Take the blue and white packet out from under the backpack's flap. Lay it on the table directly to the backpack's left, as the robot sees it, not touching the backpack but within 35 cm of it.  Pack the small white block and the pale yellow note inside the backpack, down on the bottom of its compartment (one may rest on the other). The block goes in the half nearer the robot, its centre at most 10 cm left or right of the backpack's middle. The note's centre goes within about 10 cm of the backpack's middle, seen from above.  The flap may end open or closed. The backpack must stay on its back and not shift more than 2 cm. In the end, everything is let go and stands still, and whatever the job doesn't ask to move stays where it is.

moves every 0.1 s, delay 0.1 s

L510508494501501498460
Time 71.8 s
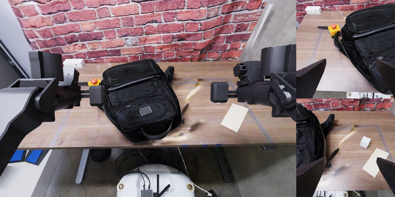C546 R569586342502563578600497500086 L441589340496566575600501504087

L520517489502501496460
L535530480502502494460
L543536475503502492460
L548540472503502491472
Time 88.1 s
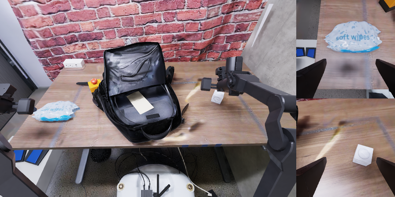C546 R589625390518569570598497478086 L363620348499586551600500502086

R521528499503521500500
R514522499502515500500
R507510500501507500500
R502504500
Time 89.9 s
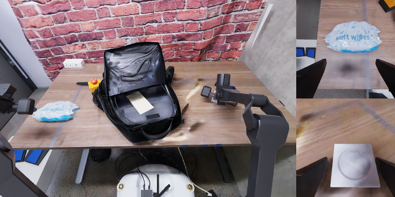C546 R603651401537566565588498453079 L363620348500586551600500502086

R499500500500500500488
R500500500500500500488
R500501500500500500488
R501500500500500500488
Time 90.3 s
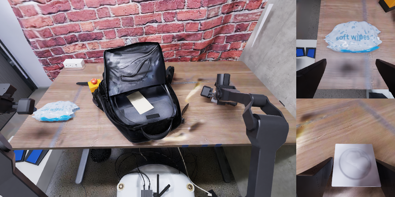C546 R602651401536567565588497453063 L363620348500586551600500502086

R499501500500500500488
R500501499500500500488
R500501500500500500494
R500501500500500500488
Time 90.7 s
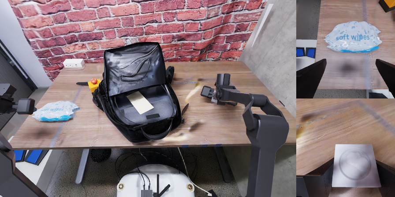C546 R602651401536566565588497453049 L363620348500586551600500502086

R500500500500500500494
R500501500499500500494
R499488499500500500494
R500473499500500500504
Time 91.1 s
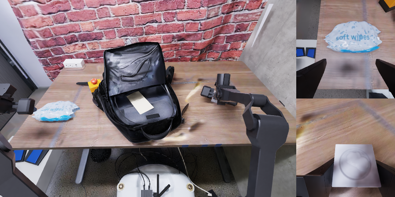C546 R602651401536567565588497453049 L363620348500586551600500502086

R497459497
R494453494
R491461493
R492471494
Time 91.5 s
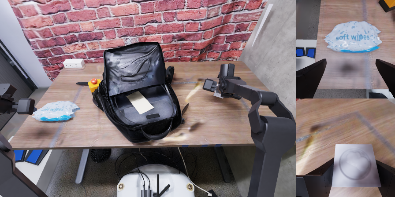C546 R601636399536567565589497454049 L363620348500586551600500502086

R495486497
R499495499
hold
hold
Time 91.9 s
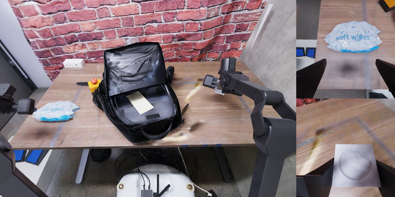C546 R599630398536567565589497454049 L363620348500586551600500502086

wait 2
R492493496500494500500
R485486491500487500500
R473477484500477499500
R466471480500471499500
R453473477500470499500
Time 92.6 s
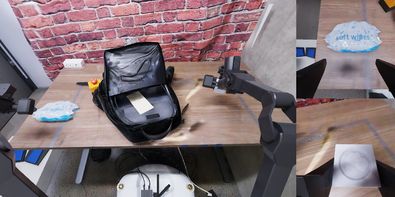C546 R592623394521567571596497474049 L363620348500586551600500502086

R444478476499472499500
R435487476498478499500
R431493477498483500500
R429498478498487500500
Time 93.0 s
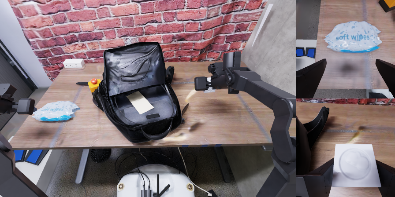C546 R569615385495567574600497509049 L363620348500586551600500502086

R429501478498489500500
R430501478499489499500
R429501478499488499500
R430500479498488500500
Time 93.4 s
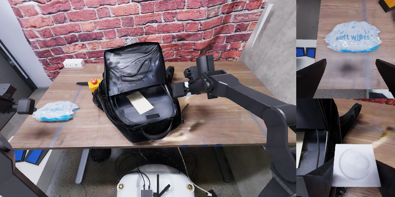C546 R543615377485569571597497524049 L363620348500586551600500502086

R429500479498488500500
R429500479499489500500
R430501480499489500500
R438511491496490499500
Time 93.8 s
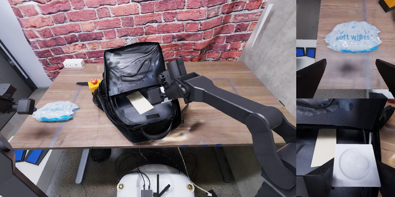C546 R512614368473570566591497541049 L363620348500586551600500502086

R448520502495493499500
R466531515493497499500
R478535523492499499500
R489529520494500499500
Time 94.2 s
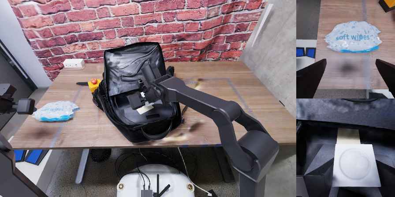C546 R493623370468575558587499549049 L363620348500586551600500502086

R492522513497500499500
R495517506
R498517504
R500512501
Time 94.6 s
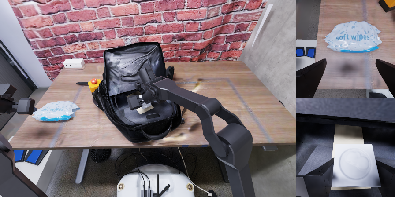C546 R491633374469578554587500549049 L363620348500586551600500502086

R500505500
hold
hold
hold
hold
hold
hold
R501499501
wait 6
R499500500500500500538
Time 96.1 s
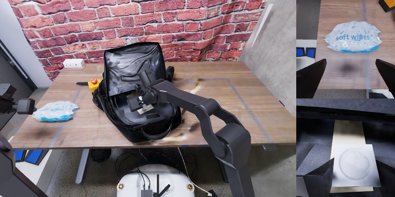C546 R491635374469578554587500549049 L363620348500586551600500502086

R500499501500500500538
R500500500500500500527
R499501500500500500505
hold
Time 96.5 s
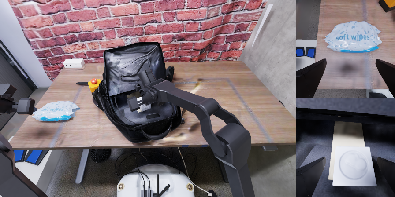C546 R491635375469578554587500549088 L363620348500586551600500502086

hold
hold
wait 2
R504489494501500500500
R507478488502500500500
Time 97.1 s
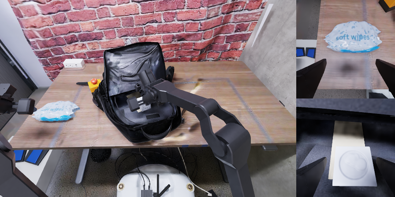C546 R491634374469578554587500549085 L363620348500586551600500502086

R512469483503500499500
R515466480503500498500
R523462477504498500500
R528458475505495501500
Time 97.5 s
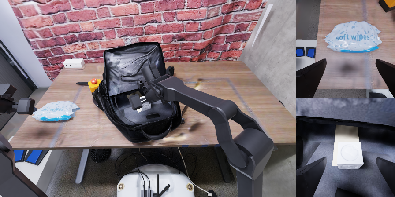C546 R496622368470576557587498549085 L363620348500586551600500502086

R540464473504494502500
R548472470503495502500
R555483468502495501500
R556489468502495501500
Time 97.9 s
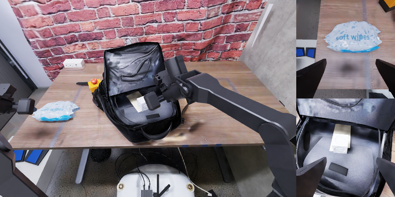C546 R512608357464572559584498554085 L363620348500586551600500502086

R553492470502496501500
R550493472502496500500
R537494478502497500500
R526496485
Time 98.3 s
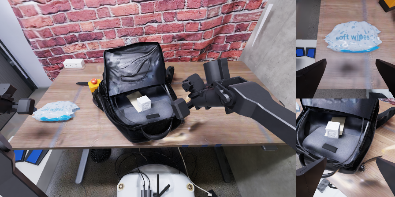C546 R533604346459570559581497559085 L363620348500586551600500502086

R512499492
R504500497
hold
hold
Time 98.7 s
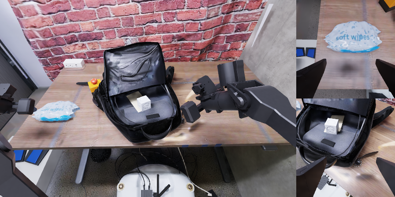C546 R538603343459569559580497560085 L363620348500586551600500502086

hold
hold
hold
hold
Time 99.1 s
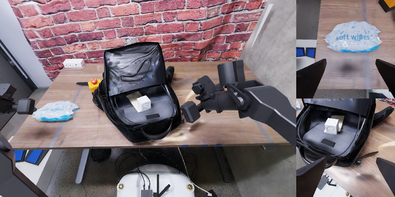C546 R538603343459569559580497560085 L363620348500586551600500502086

hold
hold
hold
hold
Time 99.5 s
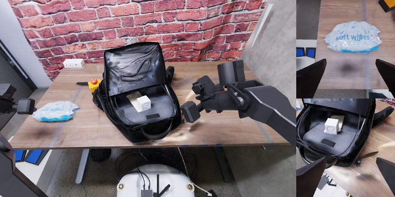C546 R538603343459569559580497560085 L363620348500586551600500502086

hold
hold
hold
hold
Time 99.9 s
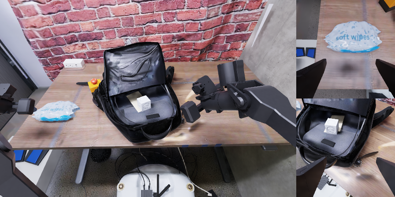C546 R538603343459569559580497560085 L363620348500586551600500502086

done
